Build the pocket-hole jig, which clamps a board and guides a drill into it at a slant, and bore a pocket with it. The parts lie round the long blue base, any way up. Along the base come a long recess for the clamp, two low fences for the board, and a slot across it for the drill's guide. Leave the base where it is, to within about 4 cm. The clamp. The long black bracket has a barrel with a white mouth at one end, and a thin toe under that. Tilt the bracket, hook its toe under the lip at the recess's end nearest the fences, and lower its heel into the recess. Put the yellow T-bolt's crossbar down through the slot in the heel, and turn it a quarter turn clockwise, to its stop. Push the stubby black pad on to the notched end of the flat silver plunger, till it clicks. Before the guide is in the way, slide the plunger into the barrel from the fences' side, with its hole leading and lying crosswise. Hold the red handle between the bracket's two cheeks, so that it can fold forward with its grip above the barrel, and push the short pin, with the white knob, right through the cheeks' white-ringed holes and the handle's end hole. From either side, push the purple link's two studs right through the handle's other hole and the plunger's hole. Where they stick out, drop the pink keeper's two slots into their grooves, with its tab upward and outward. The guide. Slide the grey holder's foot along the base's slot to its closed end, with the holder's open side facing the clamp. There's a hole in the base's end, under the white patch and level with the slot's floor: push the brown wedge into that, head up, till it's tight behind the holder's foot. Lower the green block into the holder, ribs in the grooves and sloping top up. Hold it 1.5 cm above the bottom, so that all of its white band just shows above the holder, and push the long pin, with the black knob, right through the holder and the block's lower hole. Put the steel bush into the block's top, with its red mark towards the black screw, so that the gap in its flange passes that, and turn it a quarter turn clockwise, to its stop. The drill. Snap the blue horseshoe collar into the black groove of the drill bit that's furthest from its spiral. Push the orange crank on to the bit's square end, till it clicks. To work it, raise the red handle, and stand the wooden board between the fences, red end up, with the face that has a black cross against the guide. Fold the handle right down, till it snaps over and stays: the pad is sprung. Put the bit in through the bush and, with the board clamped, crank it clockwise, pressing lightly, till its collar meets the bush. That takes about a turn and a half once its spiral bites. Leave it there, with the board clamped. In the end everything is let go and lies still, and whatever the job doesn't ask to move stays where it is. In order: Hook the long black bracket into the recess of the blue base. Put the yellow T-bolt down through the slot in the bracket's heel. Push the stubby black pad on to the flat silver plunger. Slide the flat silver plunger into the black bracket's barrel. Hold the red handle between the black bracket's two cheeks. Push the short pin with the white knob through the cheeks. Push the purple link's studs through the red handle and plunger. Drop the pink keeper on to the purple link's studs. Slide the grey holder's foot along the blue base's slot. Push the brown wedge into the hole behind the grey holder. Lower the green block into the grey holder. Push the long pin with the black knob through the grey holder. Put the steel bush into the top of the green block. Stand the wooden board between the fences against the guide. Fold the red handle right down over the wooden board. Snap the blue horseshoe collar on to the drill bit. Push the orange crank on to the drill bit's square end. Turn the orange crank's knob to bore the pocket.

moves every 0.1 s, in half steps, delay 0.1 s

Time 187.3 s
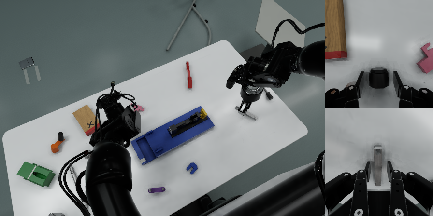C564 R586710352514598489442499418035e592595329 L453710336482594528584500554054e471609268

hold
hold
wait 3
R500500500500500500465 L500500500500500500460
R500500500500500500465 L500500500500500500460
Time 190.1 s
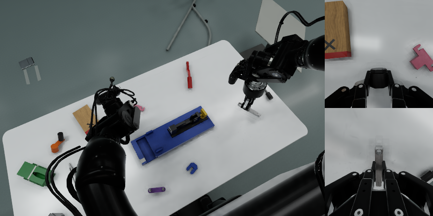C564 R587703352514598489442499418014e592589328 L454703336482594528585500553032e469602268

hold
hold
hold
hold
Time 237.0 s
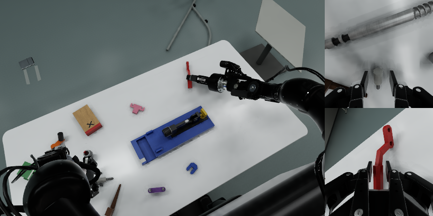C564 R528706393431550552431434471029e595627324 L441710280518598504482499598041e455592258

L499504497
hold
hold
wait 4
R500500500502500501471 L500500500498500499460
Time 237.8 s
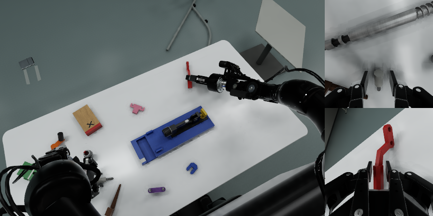C564 R528706392431550552431433472029e595628323 L441710280518598504482499598041e455592258

R500500500502498501471 L500500500498500499460
R500502500500498500481 L502500501500500500472
R500500500500500500481 L502500501500500500485
R499500497500500500481 L502500501500500500485
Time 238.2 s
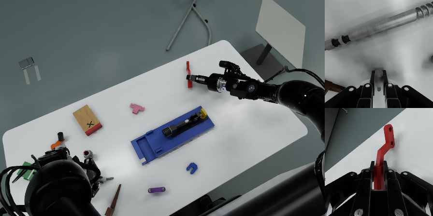C564 R528706393430549552431433471019e595629323 L441710280518598503482500598016e455593258

L500500500500500500485
hold
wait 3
R502470501 L500470500
R502440501 L500440500
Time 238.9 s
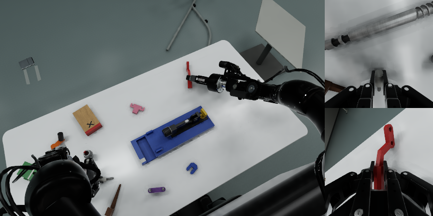C564 R528705392430550551431433472019e595626324 L442709279519598503482501598016e456591258

R499450506 L495452504
R500480504 L495482504
hold
hold
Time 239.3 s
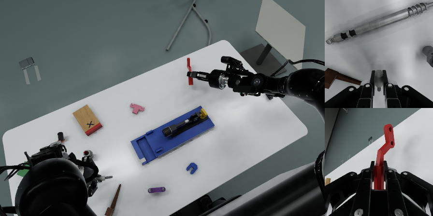C564 R528699392430549552431433471019e598619327 L441703280518598503482500598016e456584257

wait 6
R500474488487504506490 L526472511502486497490
R503450476476508514490 L551446521504472493490
R504444474471512518490 L563446531506468490490
R503458472468512518490 L563460528506468490490
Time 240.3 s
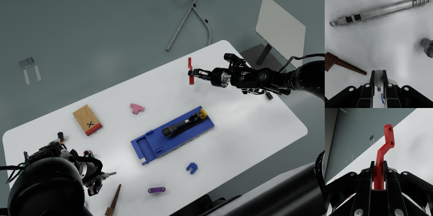C564 R529692389429551549435425484019e602613329 L449696283521597509466499594016e457579256

R500476481481506512490 L541478517504480493490
R501478482481506512490 L543480518504480493490
R504476474472510516490 L556478524504470489490
R502480485481508512490 L542484516502482492490
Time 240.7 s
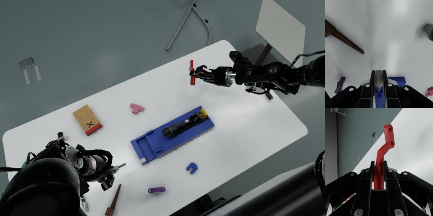C564 R530688383427552544443418502019e608607329 L459691287525595516448499586016e459573254

R500482484481508512490 L539488516502482492490
R502478473472510516490 L556486524503470488490
R504474470467510520490 L568482526502466485490
R503474472467512520490 L566484525502468485490e489492484
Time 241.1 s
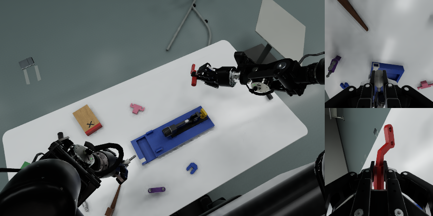C564 R530684379424552539452415521019e614604329 L469688291529593523433503574016e459571253

R504476470468512518490 L566486525503468483490e484498484
R505478468468510518490 L567488524502468480490
R506478471468512518490 L565494520500470481490
R506480471466512517490 L567496521500468481490
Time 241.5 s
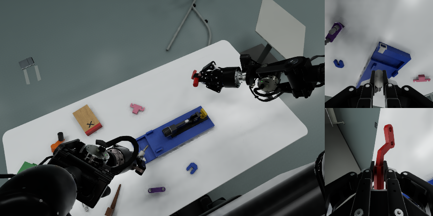C564 R531679373421550534466417544019e620603328 L482686297534589532418511556016e458571251

R504480470465510519490e535506488 L568498519500470481490
R506482471468512518490e535508488 L569498517498472480490
R506484471468514518490 L566500518499470478490e485528502
R505484468467512520490 L565502520499470478490e478536501
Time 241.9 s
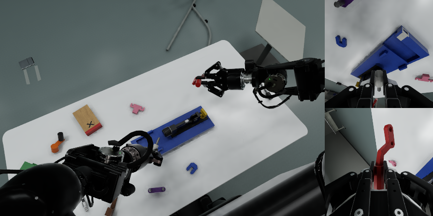C564 R532675367417547529481426565019e626603326 L494685303537584541410522537016e457574252

R504484470467510520490 L566504518498470476490
R506486471466510517490 L566504518498472476490
R506484471466512517490 L565508515496474475490
R507486469468512518490 L566508518496474475490e474568501
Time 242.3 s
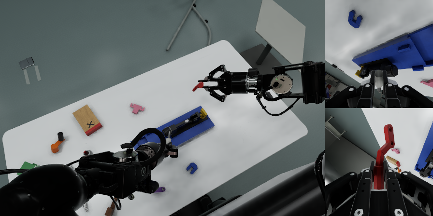C564 R533672361413543526496443582019e630603324 L507685308541577549409538516016e454582254

R505488468468510518490 L564512517496474475490e470582496
R507490469468510518490 L561512518496472472490
R506488471468512518490 L561516518493472473490
R507492469466512517490 L563516519493476473490e498586503
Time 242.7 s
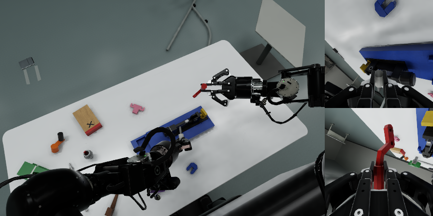C564 R534670354410537524510464593019e634604322 L519687313544570556416555498016e452596254

R505492468466512517490 L563520519496476472490e497598493
R504494470468512518490 L560524517495474469490
R504496470468510518490 L559526514492478470490
R505500475472508516490 L551524516494482475490e514586488
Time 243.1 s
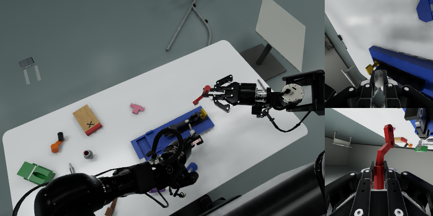C564 R535668348408531523521488597019e637605320 L530690317547563562430570483016e453612254

R504500481481506512490 L537520512497486482490e511580478
R504504486486506508490 L525522508496488484490
R502508489487506506490 L520522509495492488490
R501510491490504506490 L516518512496494491490
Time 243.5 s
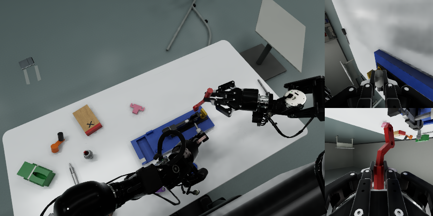C564 R536669345407528524525501597019e638607320 L535694321548559565440576476016e456625252

R498508492491502507490 L514514508498496492490e509548477
R500506493492502505490 L513510505498496492490e507552469
R499506495493502503490 L510514503496494491490
R499504495493502503490 L511512504497496493490
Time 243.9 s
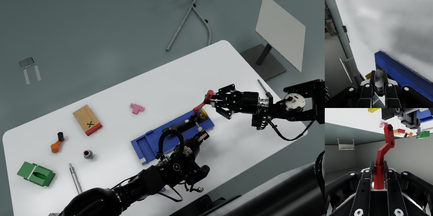C564 R536671344407526524526506596019e638609319 L537697323549557566445579473016e458632249

R500504493492502505490e506516494 L510510506499496495490
R500504496495502504490e506514494 L511506504e512538477
L506504501e507532476
L505504496
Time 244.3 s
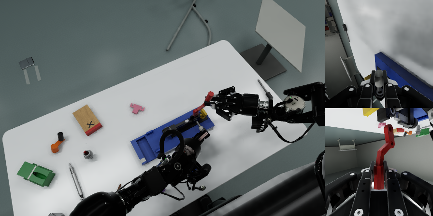C564 R537671343406525524527510596019e639610319 L539698324549556567447580472016e459636247

L504502498
hold
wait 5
R498506499
R499512497501496498490
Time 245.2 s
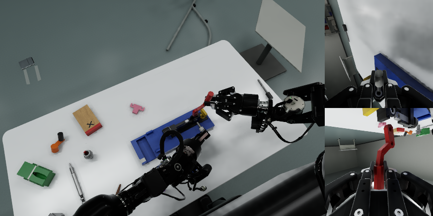C564 R536672343406525524527510596019e638611319 L539698323550556566447580472016e460637246

R499510497
R501510498
R500510496500498500490
R500512496
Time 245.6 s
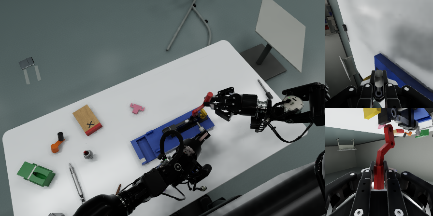C564 R536673343406525523526509596019e638612319 L539698323550556566447580472016e460637246

R502510497
R502508497
R500508496
R500510496
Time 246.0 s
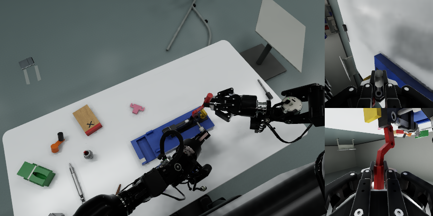C564 R536674343406525523526509596019e637613319 L539698323550556566447580472016e460637246

R502510497
R502510497
R502510497
R504510498
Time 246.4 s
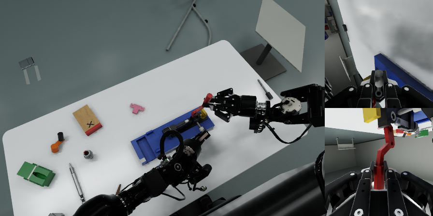C564 R536675343406524523525509596019e637613319 L539698323550556566447580472016e460637246

R504510498
R504510498
R504508498
R504508498
R504508498
R504508498
R504508498
R504508498
R504508498
R504508498
R504500498
R504492498500500496490
R502496497
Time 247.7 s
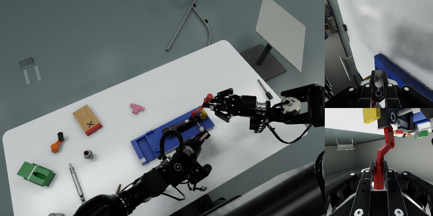C564 R536675343406526522525509596019e637613319 L539698323550556566447580472016e460637246

R501498498
R500500500
R500502500
R498504499
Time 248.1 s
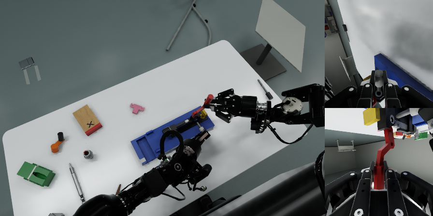C564 R537675342406526523526508596019e637612319 L539698323550556566447580472016e460637246

R497504501
hold
R498496499
R498494499
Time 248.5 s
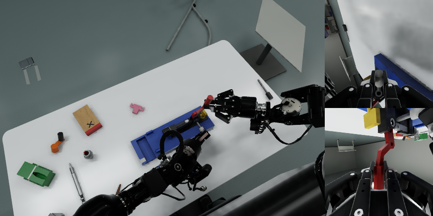C564 R537677343406527523526508596019e637613319 L539698323550556566447580472016e460637246

R498494499
R499496502
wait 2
R499504502
R499510502499500497490
R500512500
R500514500
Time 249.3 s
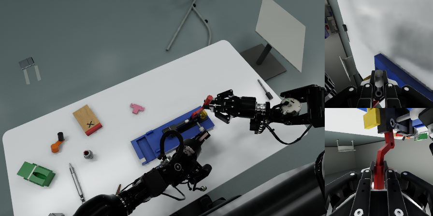C564 R537677343406527522526508596019e637613319 L539698323550556566447580472016e460637246

R500516500498500496490
R499516497
R498508499
R498504499
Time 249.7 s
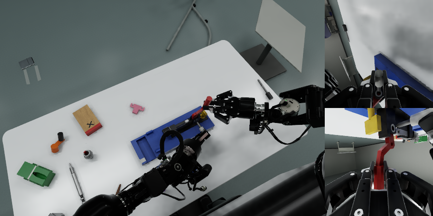C564 R537679343407529522526509596019e636614319 L539698323550556566447580472016e460637246

hold
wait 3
R499502502
hold
hold
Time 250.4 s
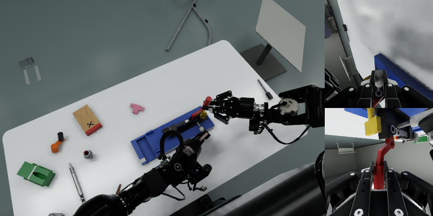C564 R536680343407529522526509596019e636614320 L539698323550556566447580472016e460637246

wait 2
L497500505
L492498509
L494498510
L495498509e505518484
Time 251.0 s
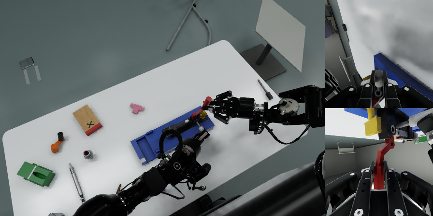C564 R536680343407529522526509596019e636614320 L538698324550556566447580472016e460638246

L495498509e504522481
L495502504
L497502505
L497500505
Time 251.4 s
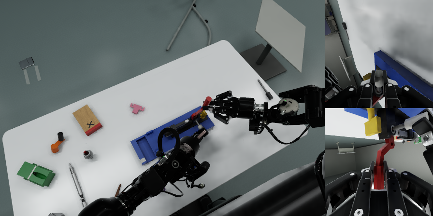C564 R536680343407529522526509596019e636614320 L538698326550556566447580472016e461640244

L496498507
L497498505e502508492
L497500505e502508492
L500502500
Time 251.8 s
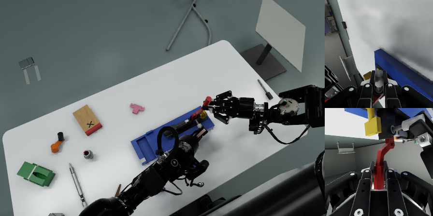C564 R536680343407529522526509596019e636614320 L537698327550556566447580472016e461640244

hold
hold
L497500505
L495500509
L493500512
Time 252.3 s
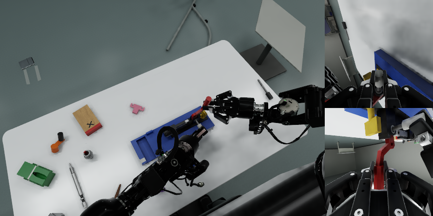C564 R536680343407529522526509596019e636614320 L537698327550556566447580472016e461641244

L489500514
L495500509
L497500505e503506495
L496500502e501508494
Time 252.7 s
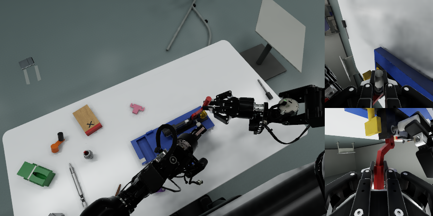C564 R536680343407529522526509596019e636614320 L536698329550556566447580472016e462641244

hold
hold
hold
L497500505
L495500509
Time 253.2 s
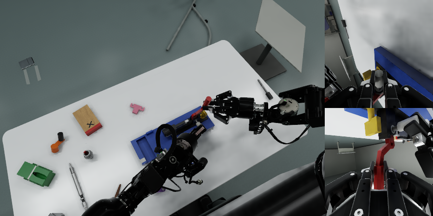C564 R536680343407529522526509596019e636614320 L536698329550556566447580472016e462641244

L493500512
L492500514
L492500514
L492500514
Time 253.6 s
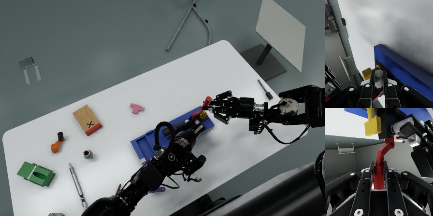C564 R536680343407529522526509596019e636614320 L536698330550556566447580472016e462641244

L493500512
L492500509e503506495
L490498508e501506494
L490498508
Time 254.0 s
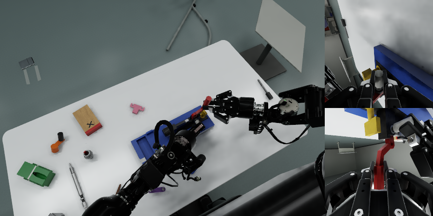C564 R536680343407529523526509596019e636614320 L536698331551556565447580472016e463641244

L490498508
L491500507
L491500507
L490498508
L492498509
L491498507
L490500508
L490500508
L491500507
L493498503
L496498500
L497498498
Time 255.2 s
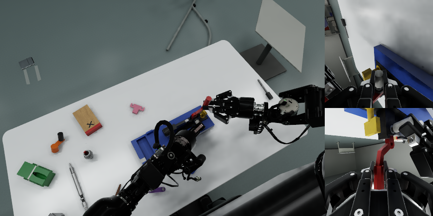C564 R536680343407529522526509596019e636614320 L536698331550556566447580472016e463642244

L500500496
hold
hold
hold
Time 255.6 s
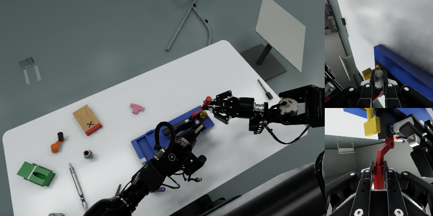C564 R536680343407529522526509596019e636614320 L536698330550556566447580472016e463642244

hold
R502498501
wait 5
L499500502
L498500503503498499490
L497500505
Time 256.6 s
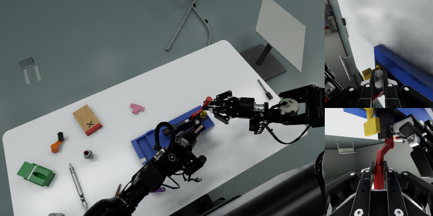C564 R537680343407529522526509596019e636614320 L536698330550555567447580472016e463642243

L496500507
L495500509
L494500510
L494500510
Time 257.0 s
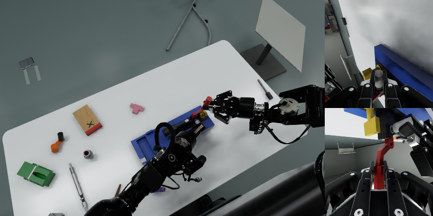C564 R537680343407529522526509596019e636614320 L536698331550555567448581473016e463642243

L493500512
L493500512
L491498511
L492498509
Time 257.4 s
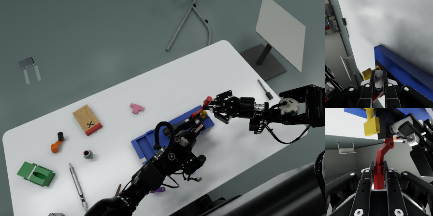C564 R537680343407529522526509596019e636614320 L536698331550555566448581473016e463642244

L492498509
L492498509
L492498509
L492498509
L492498509
L492498509
L492498509
L492498509
L492498509
L492498509
L494498506
L496498502
L498498499
L500498496
hold
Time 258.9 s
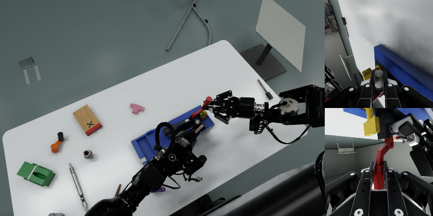C564 R537680343407529522526509596019e636614320 L536698331549555567448581472016e463642243

hold
hold
hold
R501504503
R501506503
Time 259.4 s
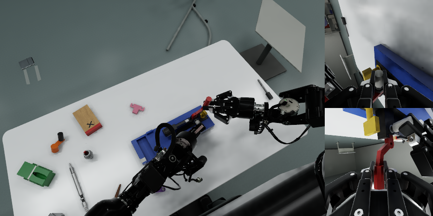C564 R536679343407529522526509596019e636614320 L536698331549555567448581472016e463643243

R502506501
R502506501
R502506501
R502506501
R502506501
R502506501
R503504499
R503504499
R503504499
R503504499
R503504499
R503504499
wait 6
L498500503
L497500505
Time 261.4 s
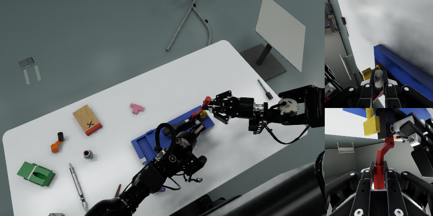C564 R536680343407528522526509596019e636615320 L536698331549555567448581472016e463643243

L496500507
L495500509
L492500509
L491500511
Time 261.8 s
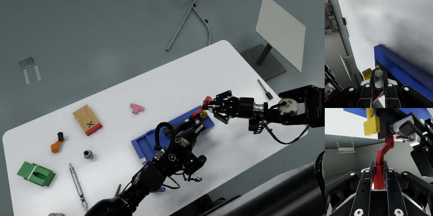C564 R536680343407528522526509596019e636615320 L536698331550555567448581473016e463642244

L491500511
L489500510
L489498510
L489498510
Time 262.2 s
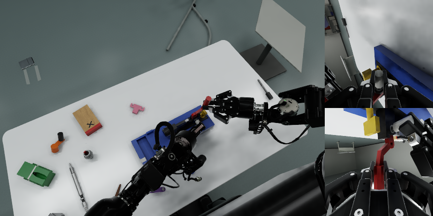C564 R536680343407528523526509596019e636615320 L536698331551555566448581473016e463642244

L489498510
L489498510
L489498510
L489498510
L489498510
L489498510
L489498510
L489498510
L489498510
L492498505
L495498501
L497498498
L499500495
hold
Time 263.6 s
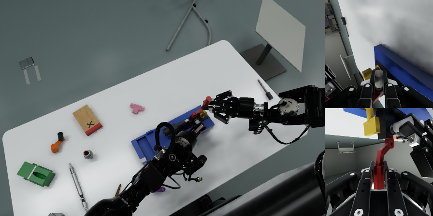C564 R536680343407528523526509596019e636615320 L536698331549555568448581473016e463642243

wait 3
R498500499
R497498498
R497498498
hold
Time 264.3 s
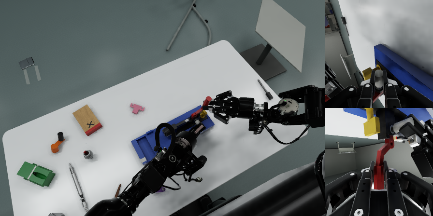C564 R536680343407529523526509596019e636615320 L536698331549555568448581473016e463643243

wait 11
L498500503
L497500505
L496500507
L495500509
L493500512
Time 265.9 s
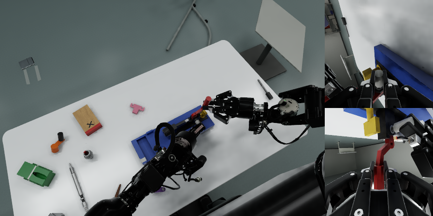C564 R536680343407529523526509596019e636615320 L536698331550555567448581473016e463642243

L490500513
L490498513
L491498511
L489498510
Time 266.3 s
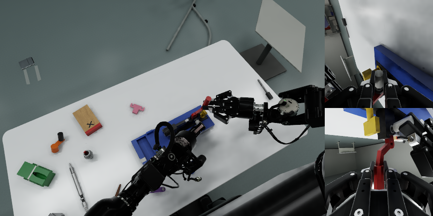C564 R536680343407529523526509596019e636615320 L536698331550555567448581473016e463642244

L489498510
L489498510
L489498510
L489498510
L491498511
L491498511
L489498510
L489498510
L489498510
L489498510
L491498507
L493498503
L496498500
L498498496
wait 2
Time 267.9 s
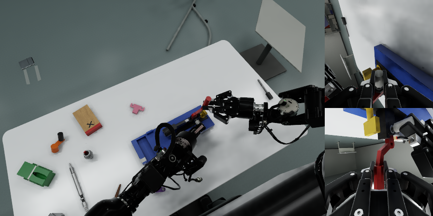C564 R536680343407529523526509596019e636614320 L536698331549555568448581473016e463643243

hold
hold
R503498499
R504498500
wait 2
